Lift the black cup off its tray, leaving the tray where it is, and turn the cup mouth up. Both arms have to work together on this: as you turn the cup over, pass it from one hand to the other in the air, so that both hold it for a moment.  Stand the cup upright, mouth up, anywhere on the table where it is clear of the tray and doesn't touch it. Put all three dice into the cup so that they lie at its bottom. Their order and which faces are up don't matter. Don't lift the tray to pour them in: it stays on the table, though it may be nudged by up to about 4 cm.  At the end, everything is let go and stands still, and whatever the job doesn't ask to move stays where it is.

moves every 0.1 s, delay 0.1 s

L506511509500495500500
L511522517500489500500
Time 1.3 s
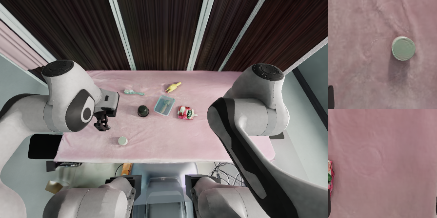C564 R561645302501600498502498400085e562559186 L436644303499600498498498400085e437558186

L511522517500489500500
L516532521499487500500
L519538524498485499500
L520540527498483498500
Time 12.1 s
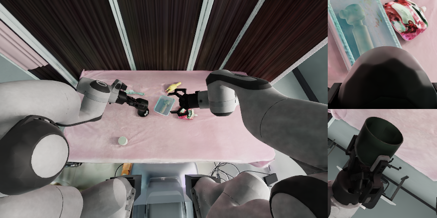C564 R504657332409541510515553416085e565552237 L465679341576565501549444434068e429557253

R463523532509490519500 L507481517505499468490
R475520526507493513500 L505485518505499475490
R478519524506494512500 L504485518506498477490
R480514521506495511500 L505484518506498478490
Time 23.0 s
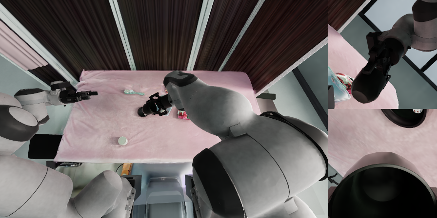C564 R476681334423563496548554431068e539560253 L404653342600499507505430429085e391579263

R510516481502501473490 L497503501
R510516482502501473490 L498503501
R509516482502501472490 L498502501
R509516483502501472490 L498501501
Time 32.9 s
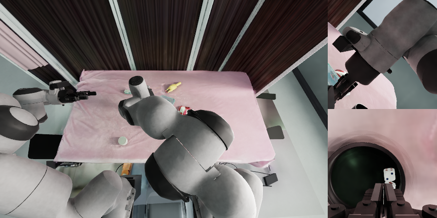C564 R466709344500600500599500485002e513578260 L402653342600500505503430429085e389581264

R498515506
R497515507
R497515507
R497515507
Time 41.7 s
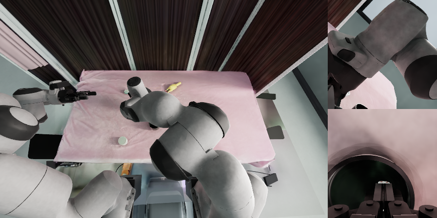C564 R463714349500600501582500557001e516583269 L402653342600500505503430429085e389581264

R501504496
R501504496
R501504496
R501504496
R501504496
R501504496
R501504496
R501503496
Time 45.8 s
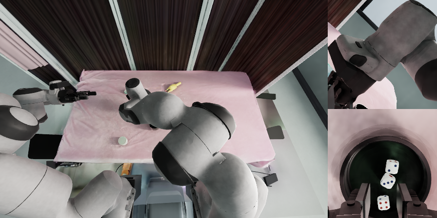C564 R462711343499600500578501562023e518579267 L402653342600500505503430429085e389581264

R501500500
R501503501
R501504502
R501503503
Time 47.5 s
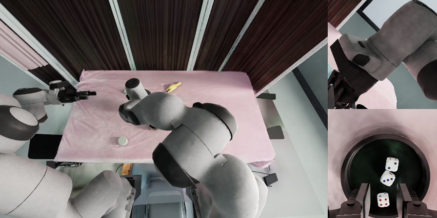C564 R462711343499600501578500563023e518579266 L402653342600500505503430429085e389581264

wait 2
R500501501499507500500
R499503504499514500500
R498505506499520500500
R496507507499523500500
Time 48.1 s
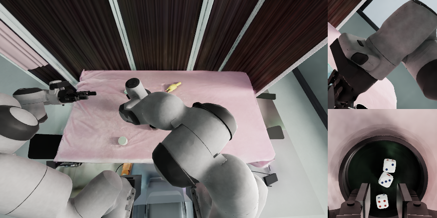C564 R462711344499600501580500560023e518579266 L402653342600500505503430429085e389581264

R496510504499518501500
R496511501498512501500
R496510499498507501500
R498509497499505501500
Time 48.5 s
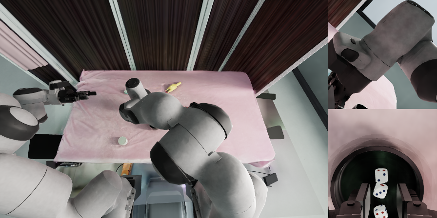C564 R462713346500600502589499546023e516581267 L402653342600500505503430429085e389581264

R499508496499504501500
R498505496499504502500
R498504496499504502500
R498503496500504502500
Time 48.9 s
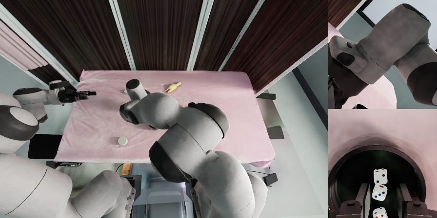C564 R462716345501600501589499545023e515582268 L402653342600500505503430429085e389581264

R498502497500503502500
R498502497500503502500
R498501497500503502500
R498501497500503502500
R498501497500503502500
R498501497500503502500
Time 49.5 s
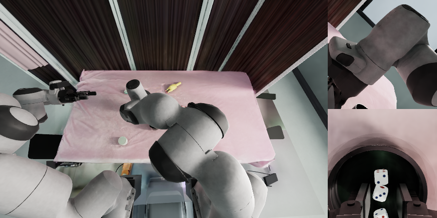C564 R462716345501600501590499545023e515583268 L402653342600500505503430429085e389581264

R500501497
R501500497
R501500498
R501499498
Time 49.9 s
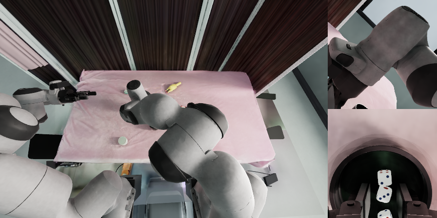C564 R462717345499600501591500543023e515583268 L402653342600500505503430429085e389581264

R501498499
R500498499
R500497499
R500497499
R501497499500500500477
R501497499500500500477
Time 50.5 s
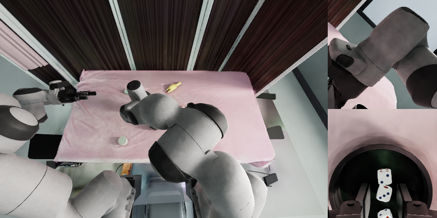C564 R462717344499600501591500542023e515583268 L402653342600500505503430429085e389581264

R501498499500500500477
R501498499500500500491
R501499499500500500491
R501500499500500500491
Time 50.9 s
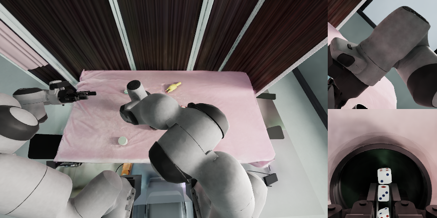C564 R462716344499600501591501542009e515582268 L402653342600500505503430429085e389581264

hold
hold
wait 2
R501484499
R502468497
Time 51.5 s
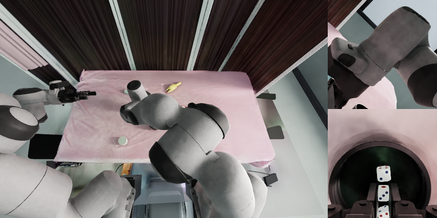C564 R462716344499600501591501542009e516581267 L402653342600500505503430429085e389581264

R505452494
R508441491499499499491
R518442479498498498491
R527447469499497497491
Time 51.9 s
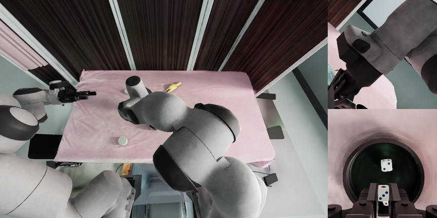C564 R462704344497600502591502542009e519576264 L402653342600500505503430429085e389581264

R535465461499497497491
R540481456499497497491
R533492464499498497491
R531498467500498497491
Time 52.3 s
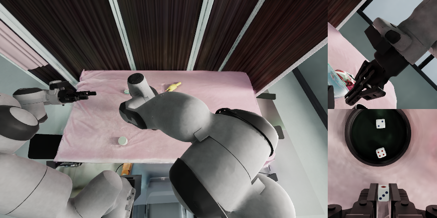C564 R469693334497600500590503543009e528566256 L402653342600500505503430429085e389581264

R528500472501498498491
R525500475502498498491
R522501479502498498491
R518502483502498499491
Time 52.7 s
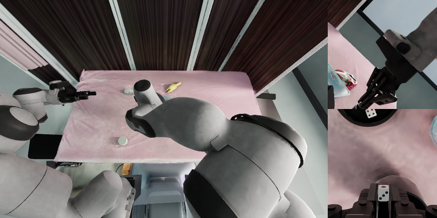C564 R477694325498600499590502544009e533561251 L402653342600500505503430429085e389581264

R515502487502498499491
R512502491502498499491
R510502493502498498491
R508501495502497498491
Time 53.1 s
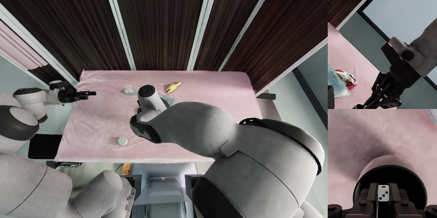C564 R481695321498600499590502544009e536559249 L402653342600500505503430429085e389581264

R507501496502498499491
R507501496
R507501496
R505499498
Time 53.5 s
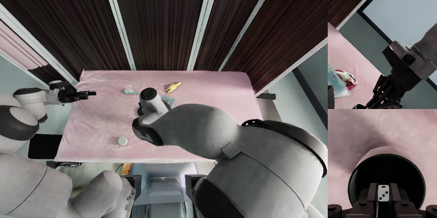C564 R483697318498600500590502544009e537558248 L402653342600500505503430429085e389581264

R503498500
R501496503
R501496504
R500497504
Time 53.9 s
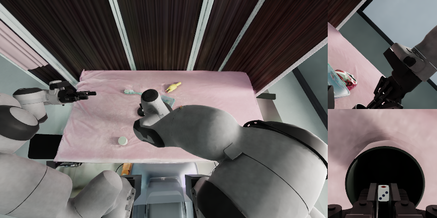C564 R484697317498600500590502544009e537558247 L402653342600500505503430429085e389581264

R501497504
R501498503
R501498503
R500499502
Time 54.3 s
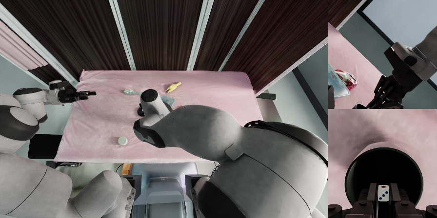C564 R484697318498600501589501545009e538558247 L402653342600500505503430429085e389581264

hold
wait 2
R499508504
R497515505
R496519506
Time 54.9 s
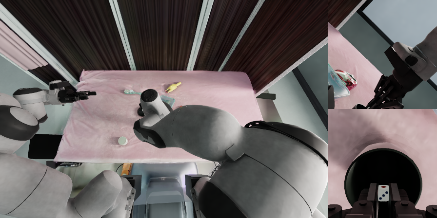C564 R484696318499600501589501546009e538558247 L402653342600500505503430429085e389581264

R497523506
R497525505
R496523504
R495521504
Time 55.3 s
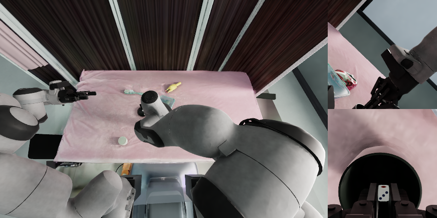C564 R485700319499600502589500545009e536559249 L402653342600500505503430429085e389581264

R494518503
R493517503
R493517503
R493516503
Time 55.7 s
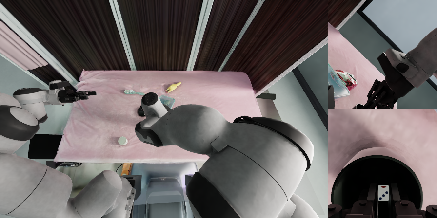C564 R485703319500600502589499546009e534560250 L402653342600500505503430429085e389581264

R493514503
R493511503
R492509503
R492508503
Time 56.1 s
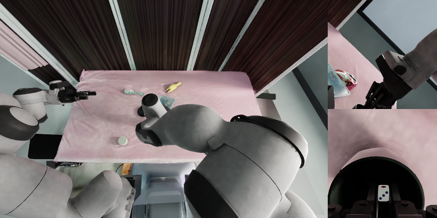C564 R485705319500600502589499546009e533561251 L402653342600500505503430429085e389581264

R493508503
R495507503
R498505502
hold
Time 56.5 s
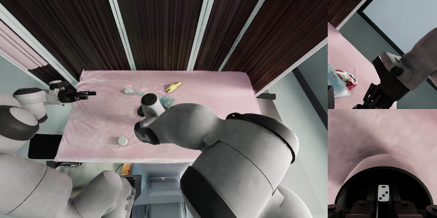C564 R483707319499600501589500545009e532562253 L402653342600500505503430429085e389581264

hold
R500497499
R500496499
R501497498
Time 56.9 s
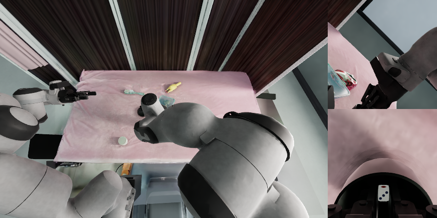C564 R483708320499600501589501546009e531563254 L402653342600500505503430429085e389581264

R501497498
R501497498
R501497498
R501497498
R501497498
R501498498
R502498497499499499514
R502498497499499499505
R504484495499499499505
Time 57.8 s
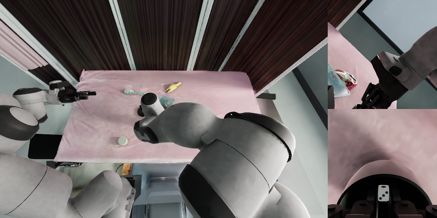C564 R483707320498600501589501546013e531563253 L402653342600500505503430429085e389581264

R505470494
R505456494
R505446495
R501456504
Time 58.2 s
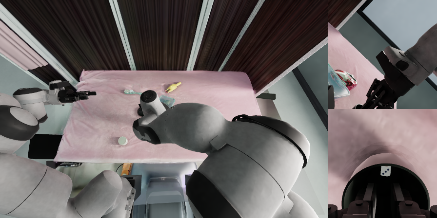C564 R482700319498600500589502546014e535560250 L402653342600500505503430429085e389581264

R497469512
R490488525501501497510
R483501536501500496510
R481508539500500496510
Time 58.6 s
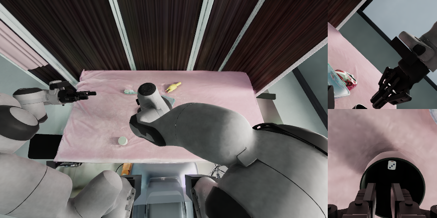C564 R479688321495600500588504547019e539557246 L402653342600500505503430429085e389581264

R477519543500500495500
R475527545500499495500
R473531545499499496500
R473538543499498496500
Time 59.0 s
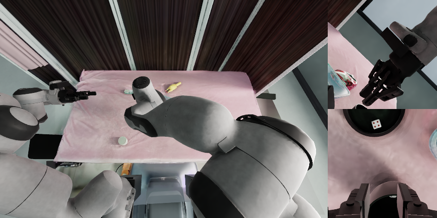C564 R473690330496600502588503547024e534561252 L402653342600500505503430429085e389581264

R475541539499498497500
R478540534499499497500
R482537529
R486527522
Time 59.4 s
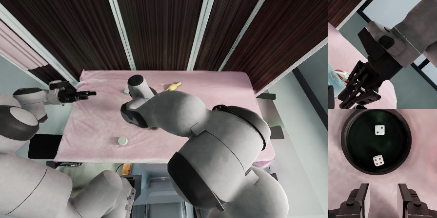C564 R467699339498600501587501549024e526569260 L402653342600500505503430429085e389581264

R488522519
R489519517
R490517516
R491517515
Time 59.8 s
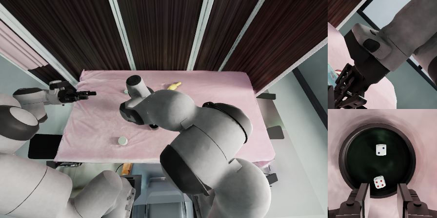C564 R464703342499600501587501549024e522574264 L402653342600500505503430429085e389581264

R492518513499499499500
R492518513
R492517512
R492517512
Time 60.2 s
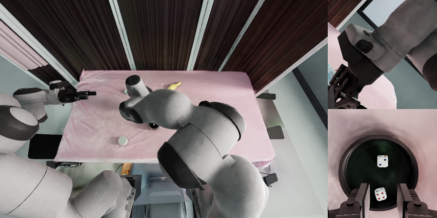C564 R463706344499600502587501549024e521576266 L402653342600500505503430429085e389581264

R494515511
R495513509
R496511508
R497510507
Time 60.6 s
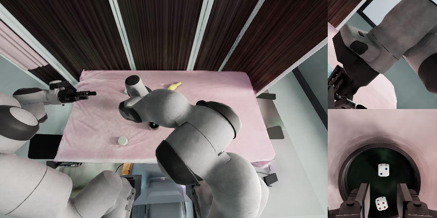C564 R462708346499600502587500550024e520578267 L402653342600500505503430429085e389581264

R497509506
R498508505
R498507504
R499504502
